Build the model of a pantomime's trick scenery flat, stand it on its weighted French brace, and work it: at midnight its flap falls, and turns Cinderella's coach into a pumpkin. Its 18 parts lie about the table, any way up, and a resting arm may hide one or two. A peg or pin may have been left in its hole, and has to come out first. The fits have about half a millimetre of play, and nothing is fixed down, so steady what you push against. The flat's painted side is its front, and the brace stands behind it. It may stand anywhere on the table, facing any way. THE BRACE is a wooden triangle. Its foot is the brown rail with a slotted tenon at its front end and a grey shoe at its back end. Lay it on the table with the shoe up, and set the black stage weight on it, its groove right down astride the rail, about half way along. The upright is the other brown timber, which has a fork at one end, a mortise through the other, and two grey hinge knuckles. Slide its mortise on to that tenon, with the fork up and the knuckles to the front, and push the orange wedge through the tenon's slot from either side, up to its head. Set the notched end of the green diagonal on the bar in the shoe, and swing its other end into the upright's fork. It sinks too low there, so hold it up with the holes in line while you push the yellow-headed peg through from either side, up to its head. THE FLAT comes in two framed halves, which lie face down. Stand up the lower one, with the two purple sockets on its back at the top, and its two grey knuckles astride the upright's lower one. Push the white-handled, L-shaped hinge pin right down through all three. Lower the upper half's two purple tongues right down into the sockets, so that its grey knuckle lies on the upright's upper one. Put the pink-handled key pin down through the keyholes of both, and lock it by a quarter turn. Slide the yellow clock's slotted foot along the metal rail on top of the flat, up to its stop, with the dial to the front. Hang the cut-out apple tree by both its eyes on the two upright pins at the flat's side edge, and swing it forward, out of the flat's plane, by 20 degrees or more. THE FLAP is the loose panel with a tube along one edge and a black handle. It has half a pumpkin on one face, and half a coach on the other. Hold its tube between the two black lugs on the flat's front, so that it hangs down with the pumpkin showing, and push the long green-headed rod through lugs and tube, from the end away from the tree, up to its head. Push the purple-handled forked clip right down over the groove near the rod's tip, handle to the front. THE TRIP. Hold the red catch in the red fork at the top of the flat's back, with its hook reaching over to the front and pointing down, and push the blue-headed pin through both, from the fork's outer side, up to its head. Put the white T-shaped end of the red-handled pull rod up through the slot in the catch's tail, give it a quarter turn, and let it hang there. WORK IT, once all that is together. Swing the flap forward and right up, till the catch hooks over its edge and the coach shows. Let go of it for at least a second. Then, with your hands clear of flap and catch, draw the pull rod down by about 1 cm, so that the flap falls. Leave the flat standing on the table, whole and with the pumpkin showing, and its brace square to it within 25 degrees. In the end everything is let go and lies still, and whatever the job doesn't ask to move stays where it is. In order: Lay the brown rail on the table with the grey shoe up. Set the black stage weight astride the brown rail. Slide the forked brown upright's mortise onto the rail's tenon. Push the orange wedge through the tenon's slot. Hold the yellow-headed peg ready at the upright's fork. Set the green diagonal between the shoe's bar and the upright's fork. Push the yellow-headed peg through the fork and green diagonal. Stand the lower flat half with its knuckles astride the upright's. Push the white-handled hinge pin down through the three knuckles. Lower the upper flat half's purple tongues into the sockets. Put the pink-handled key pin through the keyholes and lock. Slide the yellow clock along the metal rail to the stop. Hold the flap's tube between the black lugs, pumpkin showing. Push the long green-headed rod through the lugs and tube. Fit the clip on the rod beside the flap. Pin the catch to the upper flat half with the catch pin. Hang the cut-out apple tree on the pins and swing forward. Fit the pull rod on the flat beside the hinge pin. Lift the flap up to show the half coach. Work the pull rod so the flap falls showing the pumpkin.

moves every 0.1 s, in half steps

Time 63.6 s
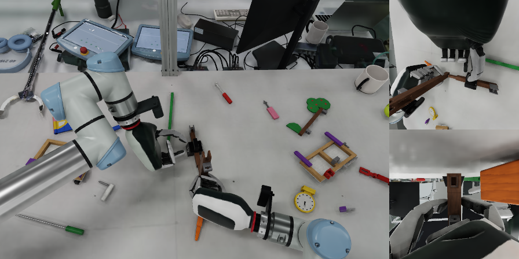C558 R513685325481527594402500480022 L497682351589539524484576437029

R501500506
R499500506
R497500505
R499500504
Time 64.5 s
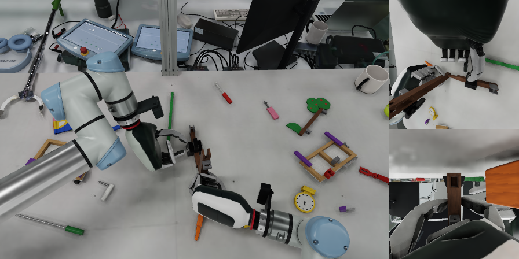C558 R513685327481527594402500480022 L497682351589539524484576437029

R498500508
R499500504
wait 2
R500500510
R498500518
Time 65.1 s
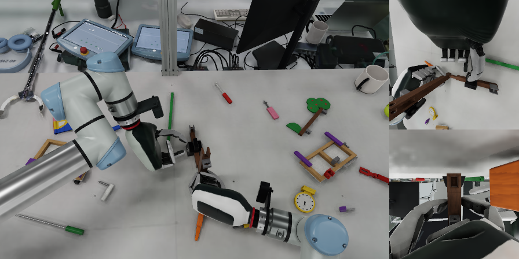C558 R512685328481527594402500480022 L497682351589539524484576437029

R496500526
R494500527
R493500529
R495500530
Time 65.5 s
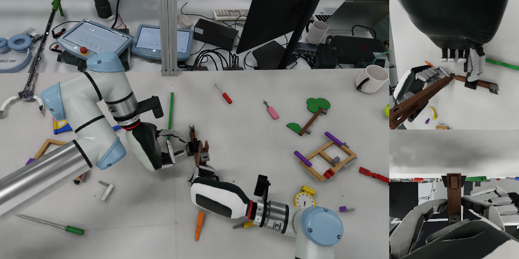C558 R511685333481527594402500480022 L497682351589539524484576437029

R496500526
R497500522500502500490
R497500512
R501500506
